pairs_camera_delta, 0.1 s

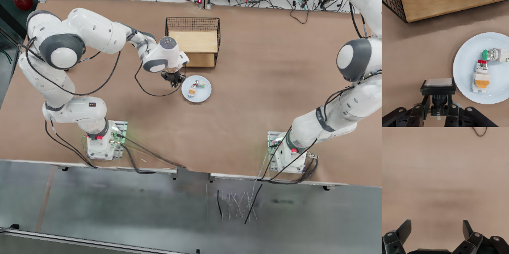R 578 -570 1021, 4 36 93, 100 -1 -4, 83. L -93 -255 1236, 0 28 96, 98 21 -6, 28. Camera 1209, 0 -30 -95

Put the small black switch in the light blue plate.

R: position x=+0 y=+0 z=+0 | L: position x=+51 y=+4 z=-3 rotation rx=-1.5 ry=-0.2 rz=+0.2 grip=-28
